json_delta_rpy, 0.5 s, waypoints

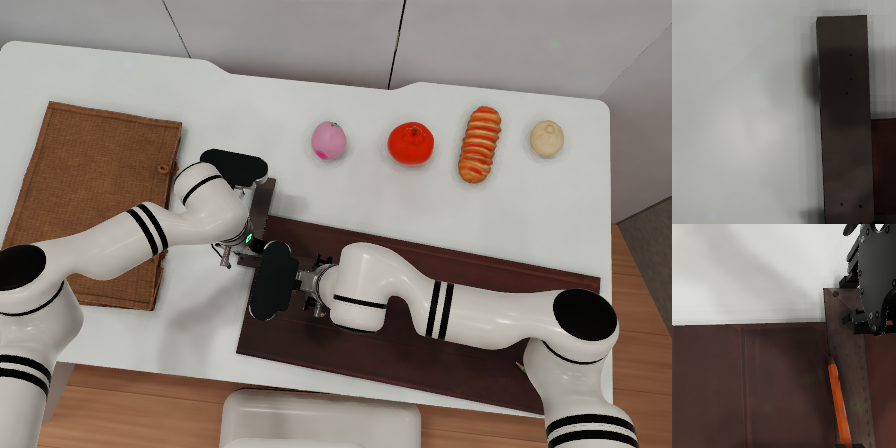R 299 37 77, 15 19 -97, 98 -14 13, 7. L 348 160 22, 0 1 -100, -9 -100 -1, 32. Camera 177 -14 971, 24 3 -97, 11 -99 0

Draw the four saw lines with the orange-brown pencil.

{"right": {"position": {"x": 0.6, "y": 1.3, "z": -3.9}, "rotation": {"roll": 0.0, "pitch": 0.0, "yaw": 0.1}, "grip": 0.00}, "left": {"position": {"x": 2.0, "y": -2.0, "z": 0.5}, "rotation": {"roll": -0.4, "pitch": 0.3, "yaw": 0.6}, "grip": 0.00}}
